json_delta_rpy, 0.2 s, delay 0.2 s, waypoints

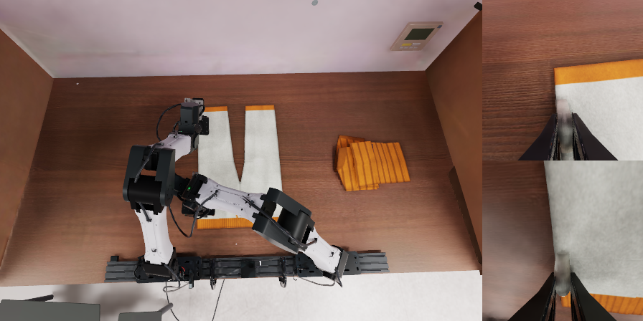R 182 163 20, -8 14 -99, -6 -99 -14, 13. L 540 173 24, 72 -5 -69, -7 -100 -1, 13. Camera 27 30 901, 36 -2 -93, -3 -100 1

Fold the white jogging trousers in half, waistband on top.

{"right": {"position": {"x": -0.5, "y": 0.3, "z": -0.4}, "rotation": {"roll": 0.2, "pitch": 0.0, "yaw": 0.3}, "grip": 0.10}, "left": {"position": {"x": -0.7, "y": 0.0, "z": -1.1}, "rotation": {"roll": 0.1, "pitch": 0.0, "yaw": -0.1}, "grip": 0.11}}
